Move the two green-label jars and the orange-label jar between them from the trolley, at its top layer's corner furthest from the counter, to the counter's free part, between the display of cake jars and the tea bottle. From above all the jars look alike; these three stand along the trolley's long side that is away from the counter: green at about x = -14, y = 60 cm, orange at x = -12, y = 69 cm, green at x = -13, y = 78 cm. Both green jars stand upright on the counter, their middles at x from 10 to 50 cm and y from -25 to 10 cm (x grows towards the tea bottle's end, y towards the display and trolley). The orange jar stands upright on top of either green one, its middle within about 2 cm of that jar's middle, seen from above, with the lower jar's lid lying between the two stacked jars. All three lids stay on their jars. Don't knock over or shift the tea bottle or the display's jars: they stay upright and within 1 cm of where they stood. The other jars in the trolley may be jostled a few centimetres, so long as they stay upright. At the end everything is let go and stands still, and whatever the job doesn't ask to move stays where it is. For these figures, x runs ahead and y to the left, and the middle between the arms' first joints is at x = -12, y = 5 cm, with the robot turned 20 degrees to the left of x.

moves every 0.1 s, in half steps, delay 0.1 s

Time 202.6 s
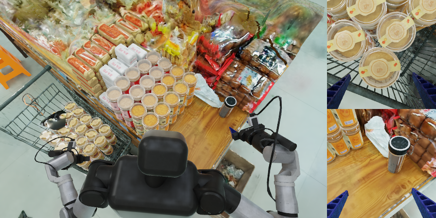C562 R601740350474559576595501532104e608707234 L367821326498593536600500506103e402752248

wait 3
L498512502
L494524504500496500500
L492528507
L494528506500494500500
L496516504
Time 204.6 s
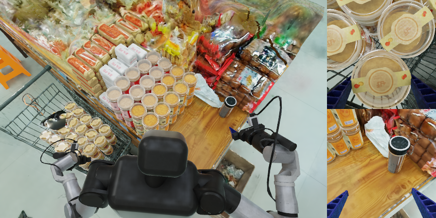C562 R601740350474559576595501532104e608707234 L366834327497593535600500509088e405755252

L500500500500500500460
L500456500500514500490
L500412500500528500490
L488432503502518504490
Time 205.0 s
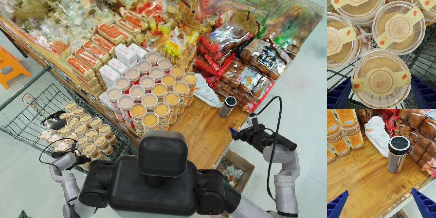C562 R601740350474559576595501532104e608707234 L367829327501594535600498502088e403753252

L490478501
hold
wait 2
L500486500500510500490
L500474500500520500490
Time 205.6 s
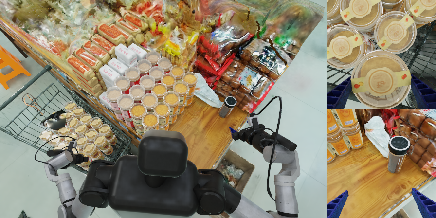C562 R601740350474559576595501532104e608707234 L366823327502593535600499496089e399750250

L500458498500530502490
L506450496500534502490
L519444489500536502490
L535442483500536500490
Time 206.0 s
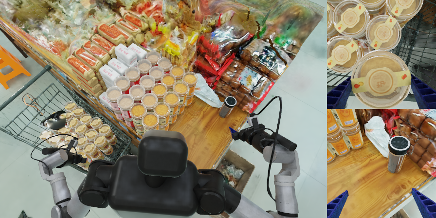C562 R601740350474559576595501532104e608707234 L368815326510593534596500473089e395746249

L561440485500534500490
L581438490502534502490
L588442504502538502490
L585444514500538500490
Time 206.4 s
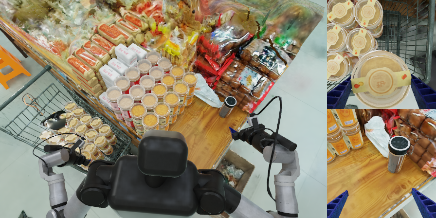C562 R601740350474559576595501532104e608707234 L380805324517593531588500453089e393742244

L582446526500538500490e460472525
L581446532502540500490e453468538
L579448532500540502490
L579448534500538502490
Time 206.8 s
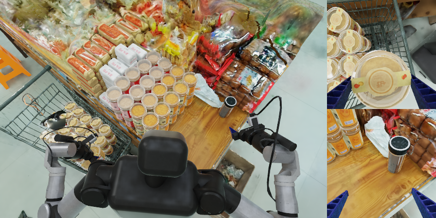C562 R601740350474559576595501532104e608707234 L397793328525593525572500430089e386737249

L579446538502540500490
L579446538502540500490e450450582
L581446532502538500490e450436588
L584446524500538502490
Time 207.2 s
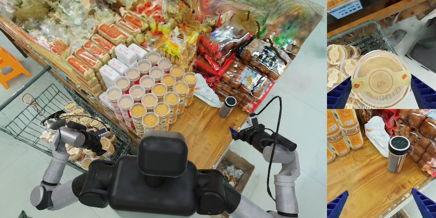C562 R601740350474559576595501532104e608707234 L414782335532593518549500413089e377731264

L591444515500538500490
L593440509502538500490
L592442495502534500490e491434593
L591440485502530502490e499426590
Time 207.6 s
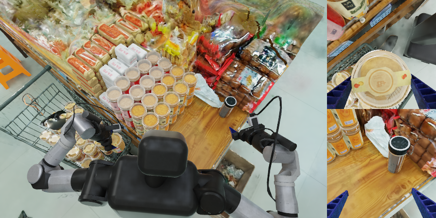C562 R601740350474559576595501532104e608707234 L435769338536593507522499402089e373721286

L588442471500526502490
L588440467502524500490
L585442462502522502490
L583440460502522502490e545458595
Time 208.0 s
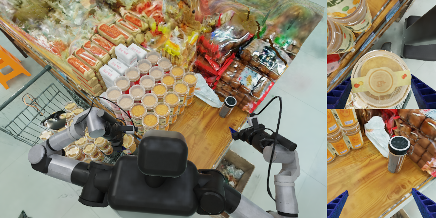C562 R601740350474559576595501532104e608707234 L453757332536593501505499400089e376710305

L585440458504522500490e557454596
L583440458504520500490
L583440456502520500490
L583440460502520500490
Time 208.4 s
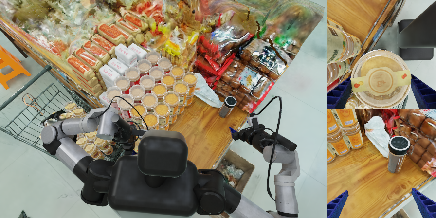C562 R601740350474559576595501532104e608707234 L469747323536593496493499400089e387704322

L572448467502518500490e583440560
L558458472502514500490e567438539
L531478486
L510492495
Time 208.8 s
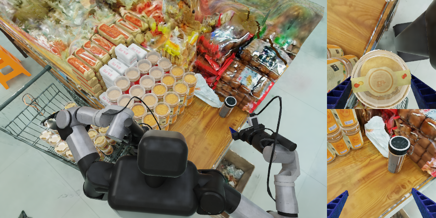C562 R601740350474559576595501532104e608707234 L483736316535593493481500402089e404694336

hold
hold
L510498505e506500504
L535498513496500496490e521508510
L564500525491502491490e538518519
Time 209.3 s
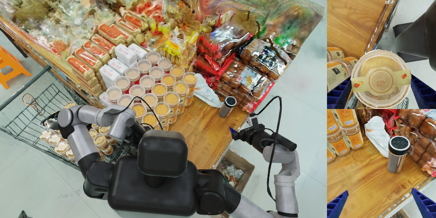C562 R601740350474559576595501532104e608707234 L485735315535593493480500402089e406692337

L591506537489502489490e554526524
L608518548487500489490e572528527
L614538556489498493490e582530524
L613560560494498498490e590532519
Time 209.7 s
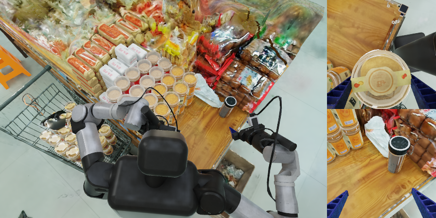C562 R601740350474559576595501532104e608707234 L506738324542589486478495403089e420698342

L607578558500500504490e595530513
L592590555505500508490e591528505
L574592549507500510490e582524498
L555586540509500511490e570520495
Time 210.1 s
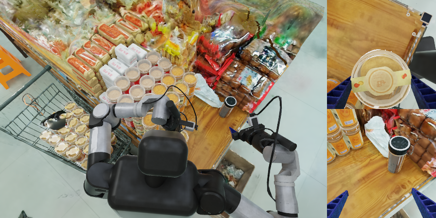C562 R601740350474559576595501532104e608707234 L527755336540591487477496403089e438704344

L538566531511502509490e554514494
L521540518506502506490e532508496
L509514507e512502497
L504502504
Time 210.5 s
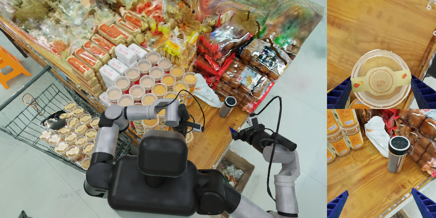C562 R601740350474559576595501532104e608707234 L534766342535593491477500403089e448707343

hold
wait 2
L502500500
L500504500
L500508500
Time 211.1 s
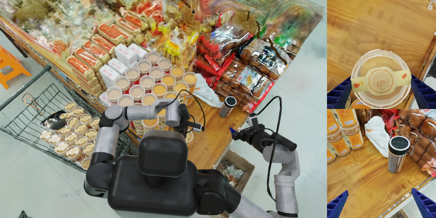C562 R601740350474559576595501532104e608707234 L534767342535593491477500403089e448707343

L500508498
L500508498
L500508498
L500508498
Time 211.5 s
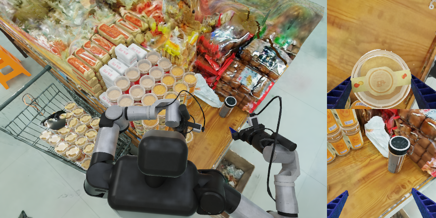C562 R601740350474559576595501532104e608707234 L534768342535593492477500403089e448708343

L500508498
L500508500
L500510500
L500508498
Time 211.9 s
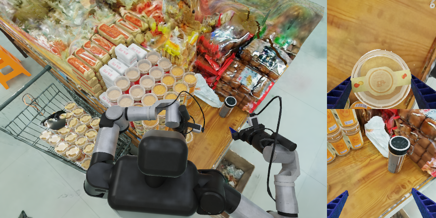C562 R601740350474559576595501532104e608707234 L534769342535593492477500403089e448708343

L498510498
L500500500
hold
hold
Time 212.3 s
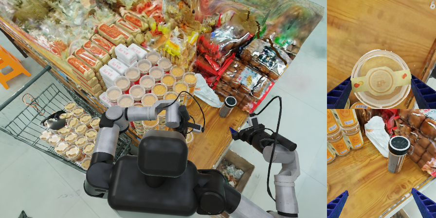C562 R601740350474559576595501532104e608707234 L534769342535593492477500403088e448709343

hold
hold
L500502500500500500516
L500502500500500500516
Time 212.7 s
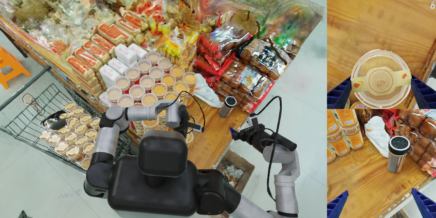C562 R601740350474559576595501532104e608707234 L534769342535593492477500403089e448709343

L500502500500500500514
hold
hold
hold
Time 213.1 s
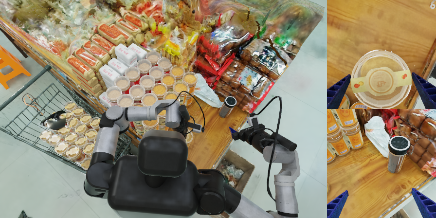C562 R601740350474559576595501532104e608707234 L534769342535593492477500403103e448708343

hold
L498468498
L496438496
L470422476499510490500
L440426454495520484500
L425434441493524482500
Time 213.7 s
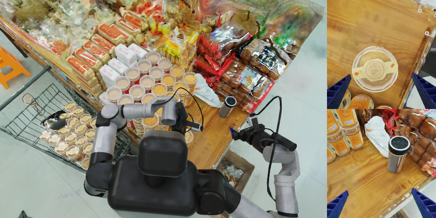C562 R601740350474559576595501532104e608707234 L530758338538592488472499404103e442705344

L425436437493524482500
L423438437495522482500
L423438441495522482500
L418438450495518480500
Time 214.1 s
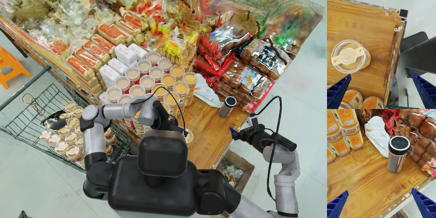C562 R601740350474559576595501532104e608707234 L514745325546586476456498410103e423705342

L413438460495512480500
L411438485495498480500
L408438505497486480500
L410440527499476482500
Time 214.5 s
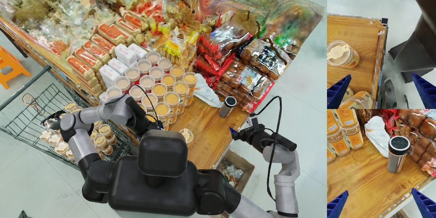C562 R601740350474559576595501532104e608707234 L495732319556577470452501413103e401704333

L413440541499470484500
L413438547497466484500
L413438548497466484500
L413438550497464484500
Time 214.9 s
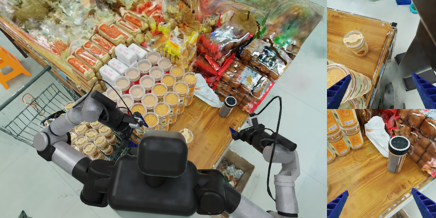C562 R601740350474559576595501532104e608707234 L479721325568570479468503405103e382702316

L413438550497464484500
L411438549499466484500
L411436549497466482500
L413436548497466482500
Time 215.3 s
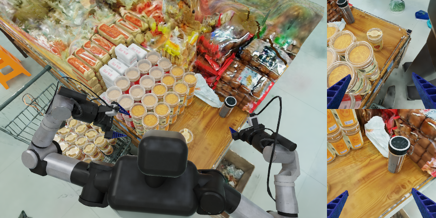C562 R601740350474559576595501532104e608707234 L461708335579562496492504400103e373704301

L413434548499466482500
L425444540499472486500e490490471
L436454533499476488500e488480471
L465474519498486494500
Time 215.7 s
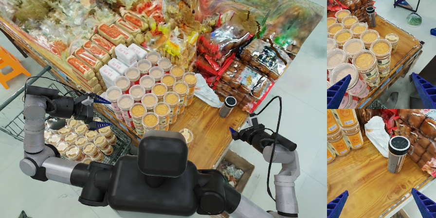C562 R601740350474559576595501532104e608707234 L442695345584551515517501402103e372705296

L490492505
hold
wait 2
L498502504500498500500e500502500
L493506515496492498500e500504500
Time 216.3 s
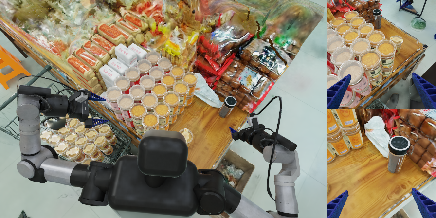C562 R601740350474559576595501532104e608707234 L439693347585550519522500402103e371704294

L486510529492484497500e502508502
L477518544488476497500e502512504
L468526556484470495500e502516504
L459532567479464491500e504518504
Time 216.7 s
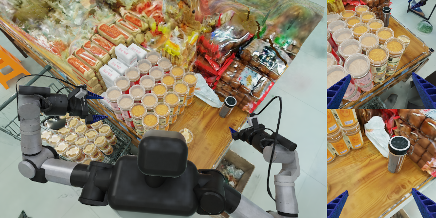C562 R601740350474559576595501532104e608707234 L436695353583550525532494406103e371706294

L447542576475456490500e504522504
L438554581471450490500e506524506
L430566581467446490500e506526506
L422576580465444489500e509528507
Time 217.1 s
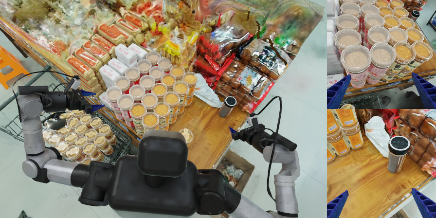C562 R601740350474559576595501532104e608707234 L423707371573553544563473428103e372711295

L412588579463440489500e511532507
L405602571463436489500e510534505
L400614561463432489500e512536503
L395628548459430489500e514538503
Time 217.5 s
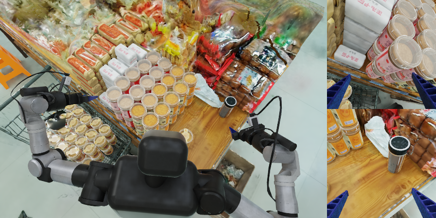C562 R601740350474559576595501532104e608707234 L406723385556560557583455467103e374717296

L392636534459430489500e514536505
L393642520461430493500e516536505
L394648502462430495500e518538505
L401646485464432499500e520538505
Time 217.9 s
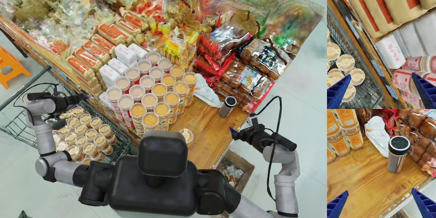C562 R601740350474559576595501532104e608707234 L379756392525578558579449535103e377725297

L404644471466432502500e520538503
L411638458468434506500e522536502
L418632444469438508500e522534502
L425622435473442512500e522532502
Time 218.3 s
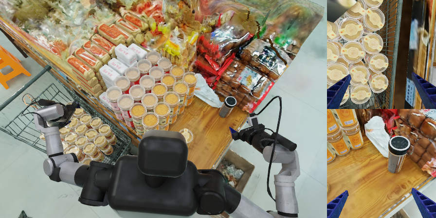C562 R601740350474559576595501532104e608707234 L359786385496591542550466580103e382733297

L431610433475446516500e522532502
L439598428477452518500e522530502
L447584430479456520500e522528502
L455570433484462521500e522526502
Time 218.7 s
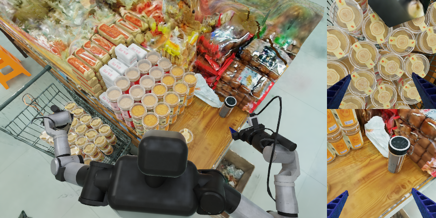C562 R601740350474559576595501532104e608707234 L345806372474594521520484597103e386739298

L461558439486468521500e522524500
L468548442488472521500e520520501
L472538450490478521500e518518499
L477530458493482519500e516516499
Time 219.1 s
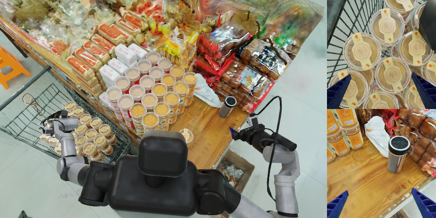C562 R601740350474559576595501532104e608707234 L335819356454589500494497600103e391744298

L481522465495486516500e514514499
L488516473495490512500e510510499
L493512482497494508500e508506501
L495506492498496506500e504504502
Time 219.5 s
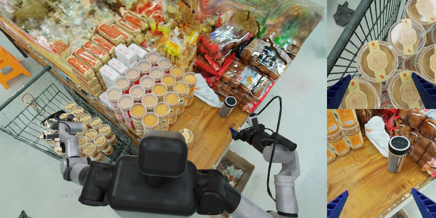C562 R601740350474559576595501532104e608707234 L331823350445583492485500599103e393746298

Le502502502
hold
hold
hold
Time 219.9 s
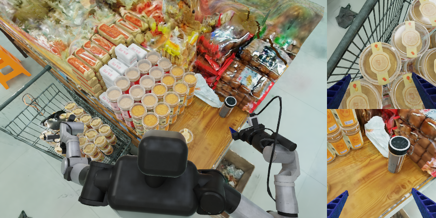C562 R601740350474559576595501532104e608707234 L331824349443582490483500599103e394747298

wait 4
L496510496500504500500
L491522493
L489528485500504498500
L493522488498504500500
L489520491
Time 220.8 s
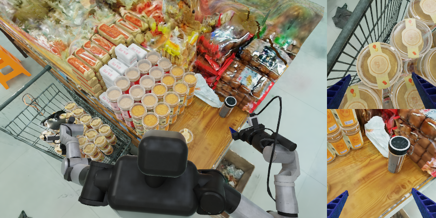C562 R601740350474559576595501532104e608707234 L329827348443582493486499599103e394747298

L486524495
L484524495
L482522495
L482520495
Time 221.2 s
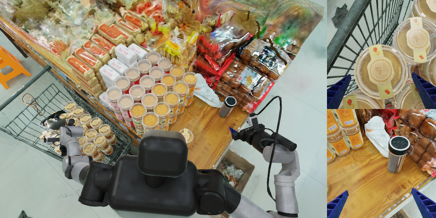C562 R601740350474559576595501532104e608707234 L326833347443582492487500599103e395746301

L488512497
L494506496
L494504498
L494502498500500500460
